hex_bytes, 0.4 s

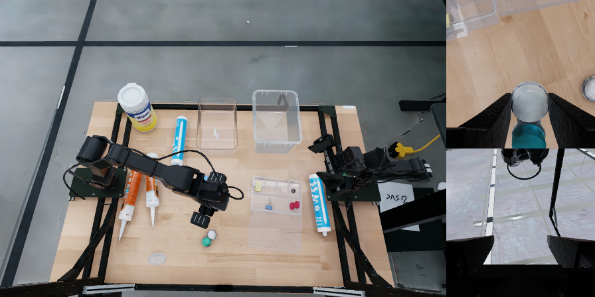R 269 713 274, -85 -53 -4, 12 -10 -99, 80. L -19 932 188, 41 90 -10, -36 6 -93, 29. Camera 1040, 0 92 40, 100 0 0

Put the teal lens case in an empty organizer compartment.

800800800800800800000A916CC8D486E9E975EFFF
